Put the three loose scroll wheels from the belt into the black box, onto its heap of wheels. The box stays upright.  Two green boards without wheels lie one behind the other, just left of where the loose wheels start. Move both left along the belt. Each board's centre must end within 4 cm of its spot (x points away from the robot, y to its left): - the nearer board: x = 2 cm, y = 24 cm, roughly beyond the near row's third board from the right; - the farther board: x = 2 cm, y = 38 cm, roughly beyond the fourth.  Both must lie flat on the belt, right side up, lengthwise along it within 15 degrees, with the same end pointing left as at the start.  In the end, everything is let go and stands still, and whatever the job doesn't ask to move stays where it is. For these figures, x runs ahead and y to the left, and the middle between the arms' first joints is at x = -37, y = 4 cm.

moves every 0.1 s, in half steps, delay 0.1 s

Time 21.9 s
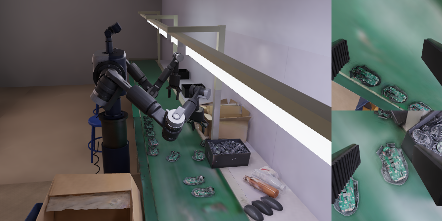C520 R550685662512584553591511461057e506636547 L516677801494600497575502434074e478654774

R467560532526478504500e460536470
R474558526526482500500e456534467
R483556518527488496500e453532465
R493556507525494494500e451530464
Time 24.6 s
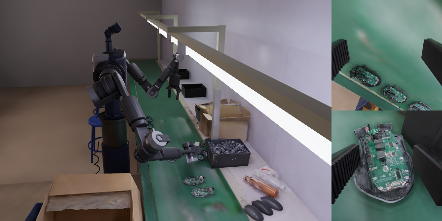C520 R555719656527557578595500467057e480650530 L516677801494600497575502434074e478654774

R500506502500502500500
R500504502
R498504502
R500506500
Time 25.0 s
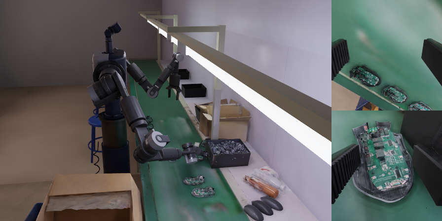C520 R555719656528556578594500466057e480650530 L516677801494600497575502434074e478654774

R500504500
R500504500
R500506500
R498506500
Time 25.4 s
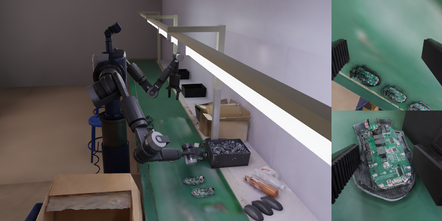C520 R555721656528557578594500467057e479651531 L516677801494600497575502434074e478654774

R498504502
R500504502
R500504500
R500506500
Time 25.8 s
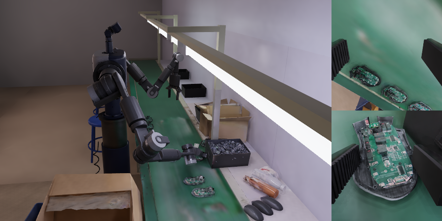C520 R555721656527557578594500467057e479651531 L516677801494600497575502434074e478654774

R500506500
R500500500
R500500500
hold
